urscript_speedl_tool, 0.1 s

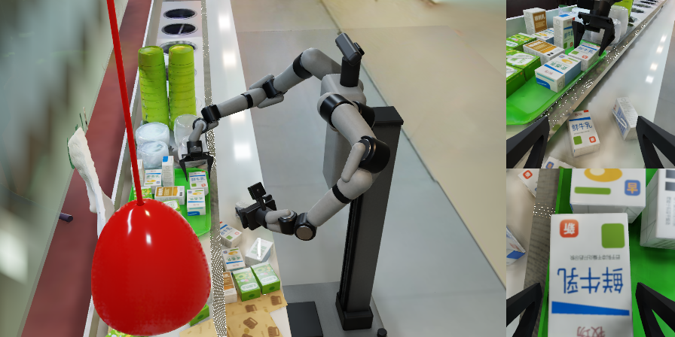R -204 1162 1641, 11 82 -56, -99 2 -17, 78. L -17 1072 1361, -52 22 82, 83 -11 55, 73. Camera 1324, 0 56 83, 100 0 0

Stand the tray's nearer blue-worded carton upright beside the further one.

speedl(in_tool([-0.002, 0.002, 0.008, -0.06, -0.01, -0.02]), a=5) # right
rq_move(35) # right
speedl(in_tool([0.000, 0.000, 0.000, 0.00, 0.00, 0.00]), a=5) # left
rq_move(47) # left
